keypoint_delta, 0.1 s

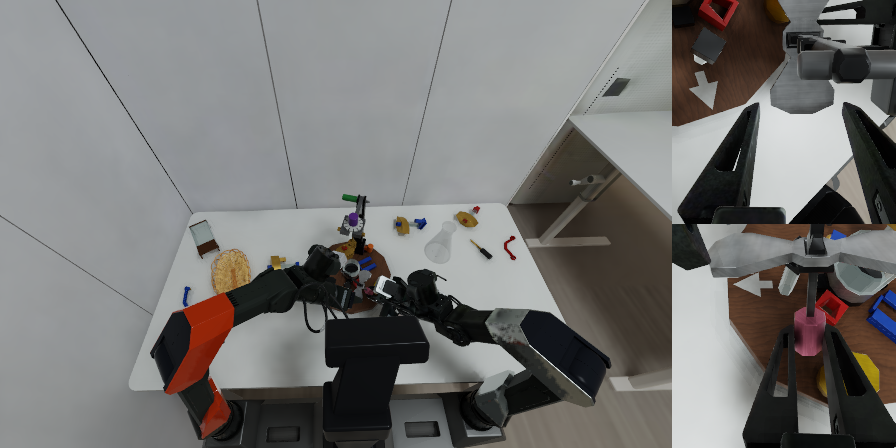R 78 736 336, -73 50 47, 42 -23 88, 16. L 23 694 304, 62 76 21, 74 -47 -49, 48. Camera 831, -2 79 62, 100 2 0

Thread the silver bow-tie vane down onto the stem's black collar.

R500500500507497514494504486 L479474494504498498498502502
